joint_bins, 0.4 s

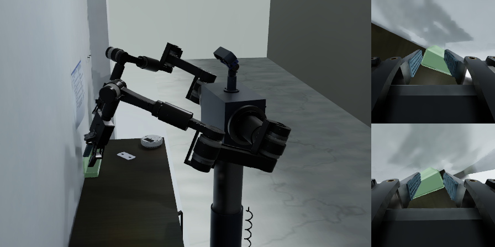R joints 24 45 -79 97 84 73, 614 -273 81, 42 15 -89, -53 -76 -38, 47. L joints -21 85 -36 75 -82 130, 680 94 79, 34 -29 -89, 22 -90 38, 47. Torso joints 324. Base. Head 0 40. Camera 747 1685 793, -26 -90 -34, -96 28 0

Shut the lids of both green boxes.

127 128 128 127 127 127 147 128 129 129 128 128 128 149 128 128 128 128 128 128
